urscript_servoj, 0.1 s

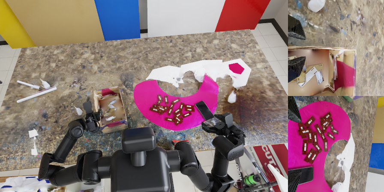R joints 23 -25 -71 -151 4 74 95, 268 -446 259, 75 31 -59, 38 -92 1, 95. L joints 2 59 3 -133 108 42 69, 453 307 131, 70 9 -71, 15 -99 3, 39. Camera -141 -31 1329, 50 -2 -87, -9 -100 -2
servoj([0.4063, -0.4340, -1.2412, -2.6364, 0.0730, 1.2987, 1.6658]) # right
rq_move(0) # right
servoj([0.0405, 1.0282, 0.0518, -2.3272, 1.8799, 0.7392, 1.1981]) # left
rq_move(150) # left

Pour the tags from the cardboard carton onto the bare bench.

servoj([0.0402, 1.0197, 0.0388, -2.3169, 1.8613, 0.7377, 1.1851]) # left
rq_move(153) # left
